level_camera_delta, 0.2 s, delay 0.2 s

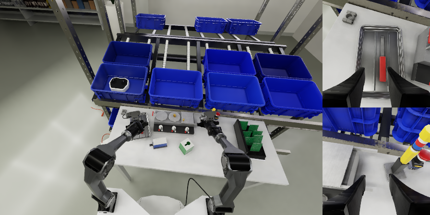R 339 838 543, 3 64 76, 99 -11 5, 38. L -144 832 499, -14 80 59, 97 0 23, 38. Camera 953, 2 79 62, 100 -3 0

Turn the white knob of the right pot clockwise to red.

R441499463470474501501 L504502499500502499501
